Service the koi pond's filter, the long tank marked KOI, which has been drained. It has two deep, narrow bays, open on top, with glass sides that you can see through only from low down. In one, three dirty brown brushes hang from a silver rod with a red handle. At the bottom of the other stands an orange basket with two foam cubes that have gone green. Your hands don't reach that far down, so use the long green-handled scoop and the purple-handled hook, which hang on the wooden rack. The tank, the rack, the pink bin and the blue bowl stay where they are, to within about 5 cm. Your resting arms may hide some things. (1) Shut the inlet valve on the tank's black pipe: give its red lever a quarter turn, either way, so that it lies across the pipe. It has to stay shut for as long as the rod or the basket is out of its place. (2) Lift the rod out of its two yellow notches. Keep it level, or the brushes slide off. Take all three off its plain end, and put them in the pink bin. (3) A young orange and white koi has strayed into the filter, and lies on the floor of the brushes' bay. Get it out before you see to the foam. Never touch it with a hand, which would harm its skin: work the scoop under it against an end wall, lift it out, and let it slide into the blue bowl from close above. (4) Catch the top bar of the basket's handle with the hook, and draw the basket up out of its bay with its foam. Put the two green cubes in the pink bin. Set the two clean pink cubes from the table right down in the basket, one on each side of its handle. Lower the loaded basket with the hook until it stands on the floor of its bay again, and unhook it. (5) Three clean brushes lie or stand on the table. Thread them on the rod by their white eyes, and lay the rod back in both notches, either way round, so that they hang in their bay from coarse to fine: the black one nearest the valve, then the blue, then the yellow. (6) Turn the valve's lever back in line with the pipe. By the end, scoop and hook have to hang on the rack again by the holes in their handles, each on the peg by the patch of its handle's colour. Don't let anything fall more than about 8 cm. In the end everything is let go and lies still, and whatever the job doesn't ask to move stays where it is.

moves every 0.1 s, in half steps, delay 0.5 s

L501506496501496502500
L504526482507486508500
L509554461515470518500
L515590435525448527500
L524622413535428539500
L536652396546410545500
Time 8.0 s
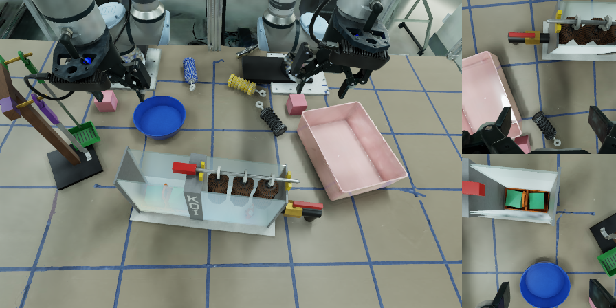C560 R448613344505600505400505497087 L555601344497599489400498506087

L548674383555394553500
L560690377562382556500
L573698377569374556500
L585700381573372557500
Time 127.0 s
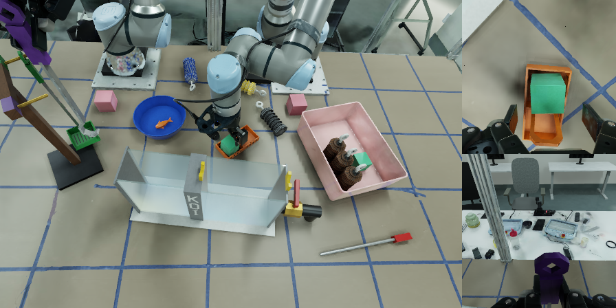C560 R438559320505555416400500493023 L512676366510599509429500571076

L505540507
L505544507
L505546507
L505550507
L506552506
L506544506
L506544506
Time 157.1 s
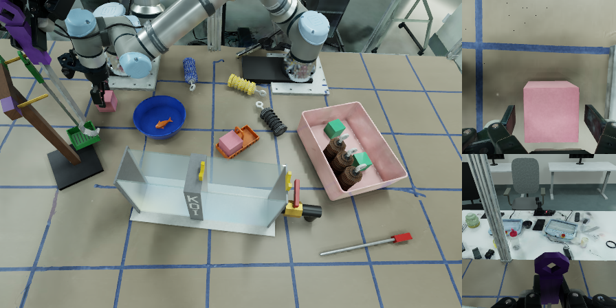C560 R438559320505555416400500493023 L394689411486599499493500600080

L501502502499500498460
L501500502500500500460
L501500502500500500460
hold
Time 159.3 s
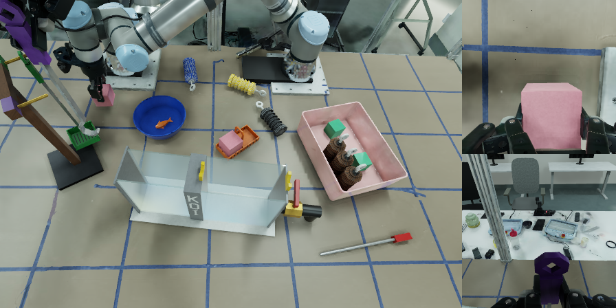C560 R438559320505555416400500493023 L394682412486599499493500600056

hold
hold
hold
L511496488500498500490
L542482456500492500490
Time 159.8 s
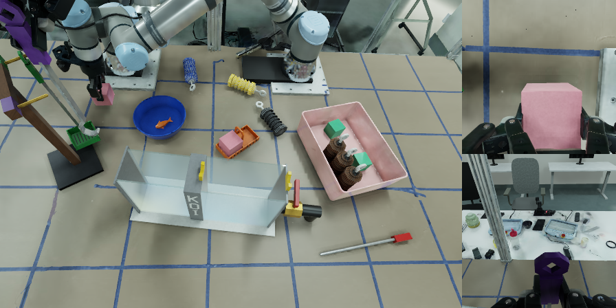C560 R438559320505555416400500493023 L394681412486599499493500600056

L592462406500486500490
L657440356499478498490
L725420315500470500490
L696434346500474500490
L746428339500468500490
L689450387500476500490
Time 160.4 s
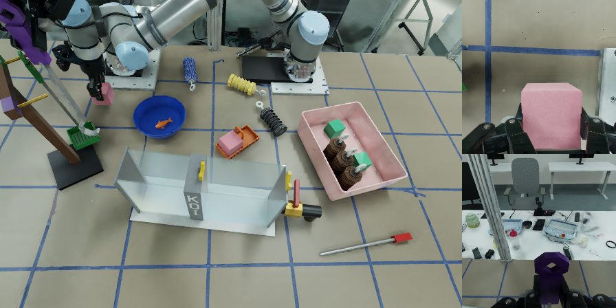C560 R438559320505555416400500493023 L397680409486599499492500600056

L748444381500470500490
L693458415500478500490
L757454411500470500490
L699468438500476500490
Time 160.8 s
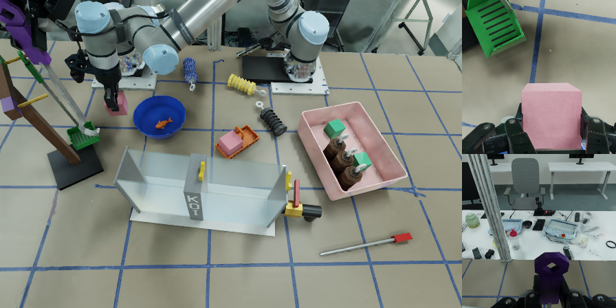C560 R438559320505555416400500493023 L420671389486599497481500598056

L758468445500470500490
L700478466500476500490
L751482479500470500490
L783490502500464500490
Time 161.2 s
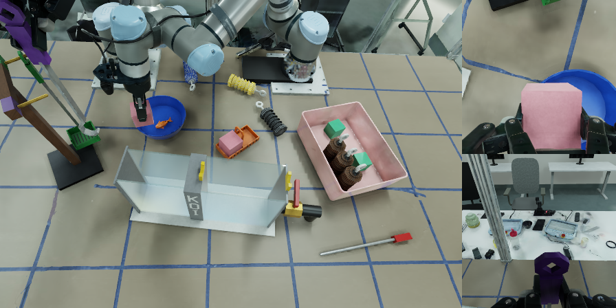C560 R438559320505555416400500493023 L446664376487599495470500595056

L732496507500470500490
L746506530500468500490
L734518549500468500490
L724526563500468500490
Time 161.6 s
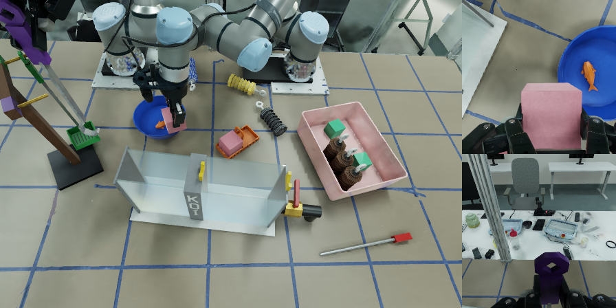C560 R438559320505555416400500493023 L473660370487599494460501591056

L695530567500470500490
L646528559500476500490
L595522541500484500490
L554516526502490499490
